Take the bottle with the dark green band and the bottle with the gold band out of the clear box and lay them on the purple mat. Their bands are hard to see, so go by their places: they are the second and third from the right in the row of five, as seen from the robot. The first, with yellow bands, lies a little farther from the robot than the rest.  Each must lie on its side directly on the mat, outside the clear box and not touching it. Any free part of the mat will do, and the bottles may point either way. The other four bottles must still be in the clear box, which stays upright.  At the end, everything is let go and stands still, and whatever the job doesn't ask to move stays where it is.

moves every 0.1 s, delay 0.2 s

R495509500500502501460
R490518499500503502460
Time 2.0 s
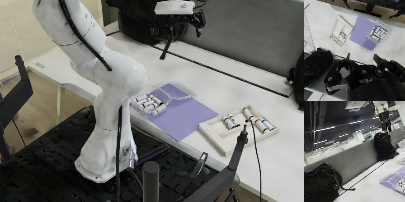C538 R533635527522597507412517543088e450539429

R484530500500505503460
R479538501500507503460
R478537502501507503461
R477539503501508504470
R476540503501508504480
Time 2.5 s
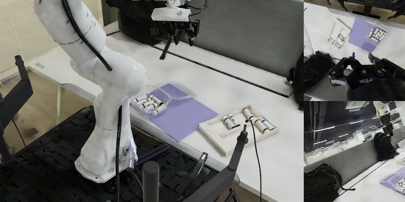C538 R530641526521598505413516546056e451539431

R477540502501508504490
R476541502501508504500
R475542502501509504500
R476541502501509504500
R475542502501509505500
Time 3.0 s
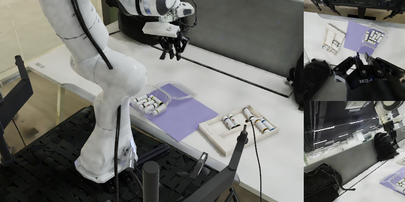C538 R522656526517599503416512553026e453538435

R475543502501509505500
R476542503501509505500
R476543503501509504500
R475544503500509504500
R475543502500509504500
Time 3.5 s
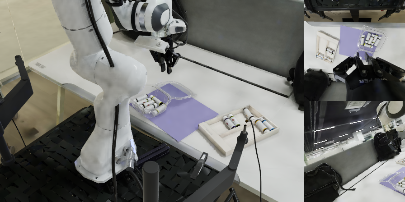C538 R513672526512599502422508561026e458536444

R475543502500509505500
R475544502501509505500
R476543502501509505500
R477540502500508505500
R479536502500507504500
